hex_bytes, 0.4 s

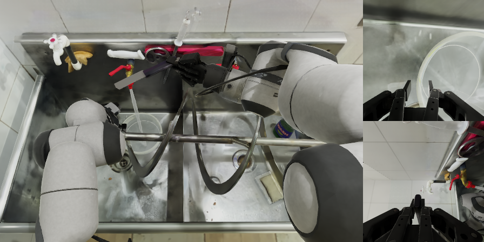R -28 595 512, -91 0 42, 0 100 0, 15. L -312 1201 564, 23 97 12, 97 -23 -2, 39. Camera 1250, 0 88 47, 100 0 0

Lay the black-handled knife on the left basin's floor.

800800800800800800FFF7A283F4A68098288828C9
